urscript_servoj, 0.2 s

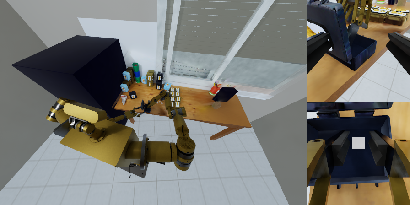R joints -32 85 74 -27 49 79 -86, 519 -12 29, -8 55 -83, 99 16 1, 30. L joints 65 72 -1 -89 59 54 -99, 425 2 87, 74 -63 -22, -65 -76 0, 80. Camera -88 -302 1031, 57 17 -80, 30 -95 0
servoj([-0.5609, 1.4786, 1.2840, -0.4661, 0.8638, 1.3824, -1.5066]) # right
rq_move(172) # right
servoj([1.1374, 1.2593, -0.0226, -1.5595, 1.0235, 0.9385, -1.7314]) # left
rq_move(30) # left

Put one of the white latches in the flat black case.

servoj([-0.5587, 1.4764, 1.2842, -0.4646, 0.8635, 1.3848, -1.5052]) # right
rq_move(155) # right
rq_move(26) # left
